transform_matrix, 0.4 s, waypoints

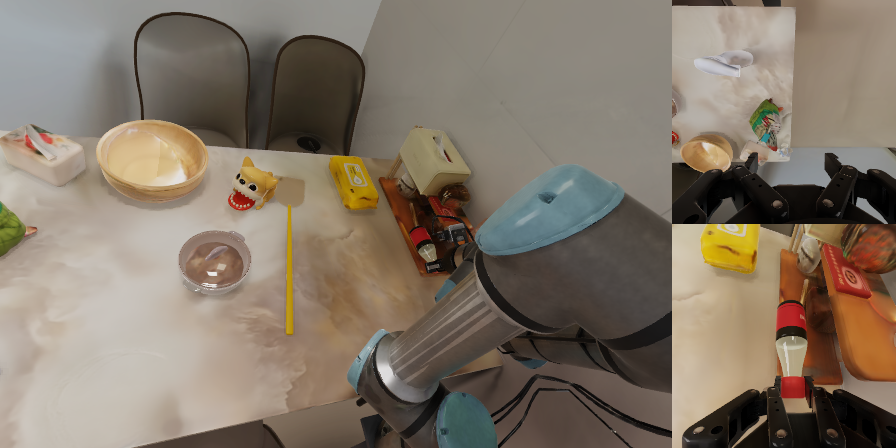R 392 -651 73, 42 -24 -87, 0 -96 27, 33. L 373 484 414, 47 1 -88, 0 100 1, 88. Camera -3 1 773, 57 -40 -72, -25 -92 31
right matrix: 0.906 0.001 0.424 0.392 0.114 -0.963 -0.242 -0.651 0.408 0.268 -0.873 0.073; gripper: 0.033
left matrix: -0.883 0.001 0.470 0.373 0.005 1.000 0.007 0.484 -0.470 0.008 -0.883 0.414; gripper: 0.088

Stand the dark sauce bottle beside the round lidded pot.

right matrix: 0.959 0.275 0.073 0.363 0.283 -0.907 -0.312 -0.494 -0.020 0.320 -0.947 0.168; gripper: 0.000
left matrix: -0.844 0.001 0.536 0.424 0.004 1.000 0.005 0.365 -0.536 0.007 -0.844 0.436
